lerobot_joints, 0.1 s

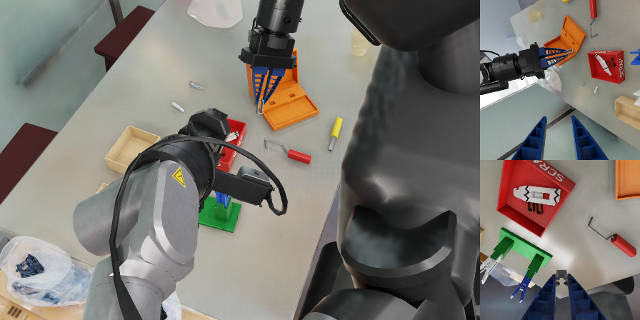R joints -27 -84 35 -104 -108 62 -23, 308 -253 164, 1 50 -86, -78 -53 -32, 12. L joints -69 85 -60 -133 -56 -31 54, 295 7 357, 5 -83 -55, 20 55 -81, 25. Camera 85 414 937, 22 -53 -82, -92 -38 0
{"right_j1.pos": -27.0, "right_j2.pos": -83.7, "right_j3.pos": 34.8, "right_j4.pos": -103.5, "right_j5.pos": -108.3, "right_j6.pos": 62.4, "right_j7.pos": -22.6, "right_grip.pos": 12, "left_j1.pos": -69.0, "left_j2.pos": 85.2, "left_j3.pos": -60.1, "left_j4.pos": -132.7, "left_j5.pos": -56.2, "left_j6.pos": -30.5, "left_j7.pos": 53.7, "left_grip.pos": 25}

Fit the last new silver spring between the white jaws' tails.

{"right_j1.pos": -26.0, "right_j2.pos": -81.0, "right_j3.pos": 32.4, "right_j4.pos": -98.2, "right_j5.pos": -117.7, "right_j6.pos": 65.7, "right_j7.pos": -27.4, "right_grip.pos": 0, "left_j1.pos": -69.2, "left_j2.pos": 85.2, "left_j3.pos": -60.1, "left_j4.pos": -132.9, "left_j5.pos": -56.4, "left_j6.pos": -30.4, "left_j7.pos": 53.1, "left_grip.pos": 25}
